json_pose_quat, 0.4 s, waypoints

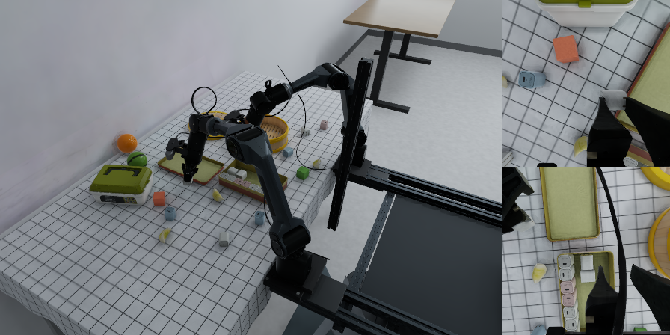R 340 -32 102, 32 -2 -95, -9 -100 -1, 43. L 453 146 61, 24 15 -96, 41 -91 -4, 34. Camera -213 932 875, 37 -70 -61, -88 -47 1
{"right": {"position": [0.340, -0.032, 0.102], "rotation": [0.002, 0.986, -0.044, 0.161], "gripper": 0.043}, "left": {"position": [0.453, 0.146, 0.061], "rotation": [0.048, -0.968, -0.207, -0.136], "gripper": 0.034}}

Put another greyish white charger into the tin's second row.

{"right": {"position": [0.345, -0.213, 0.133], "rotation": [0.024, 0.979, -0.147, 0.138], "gripper": 0.054}, "left": {"position": [0.349, 0.047, 0.096], "rotation": [0.011, -0.986, -0.066, -0.153], "gripper": 0.022}}
